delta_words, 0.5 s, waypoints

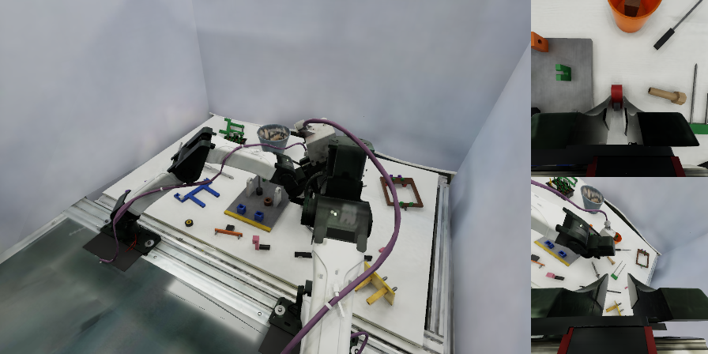R 146 392 477, 8 30 95, 90 -44 6, 39. L 131 669 688, 34 67 66, 89 0 -45, 20. Camera 692, -1 63 77, 100 1 0

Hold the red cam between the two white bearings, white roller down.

R right 0 tipaway 0 open 1 L right 4 up 78 near 7 tipaway 2 cw 6 tipright 1 close 20
